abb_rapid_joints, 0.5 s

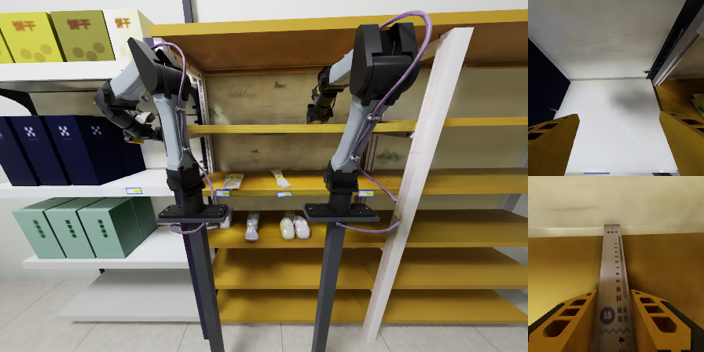R joints -1 65 63 -31 -1 0, 355 -238 277, 84 0 -54, -1 -100 -1, 35. L joints 64 90 73 -40 48 48, 272 511 209, 83 0 -56, 1 -100 1, 93. Camera -445 -4 264, 95 2 -31, 1 -100 -2
T_ROB_R: MoveAbsJ [-1.5,64.7,63.4,-31.3,-1.1,-0.2], vmax, fine, tool0;
T_ROB_R: g_MoveTo 34.7;
T_ROB_L: MoveAbsJ [64.2,89.7,72.7,-40.0,48.3,48.1], vmax, fine, tool0;
T_ROB_L: g_MoveTo 92.9;

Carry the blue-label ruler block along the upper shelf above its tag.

T_ROB_R: MoveAbsJ [-1.5,62.8,67.4,-34.4,-1.1,-0.3], vmax, fine, tool0;
T_ROB_R: g_MoveTo 0.0;
T_ROB_L: g_MoveTo 93.0;
